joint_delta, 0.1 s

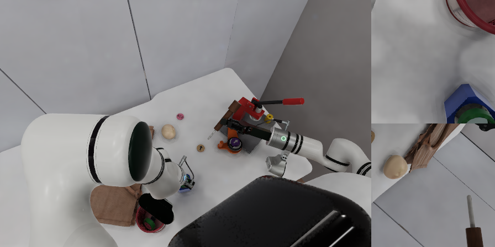R joints -14 97 -108 -71 -23 -57 -87, 346 -198 218, 76 65 -2, -44 52 73, 17. L joints -119 -105 32 -84 -118 0 -35, 283 -20 68, 13 -23 -97, 87 49 0, 41. Camera 103 65 776, 45 -23 -86, -46 -89 0

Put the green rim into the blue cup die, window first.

R500500500500500500500483 L496496506498497493497490
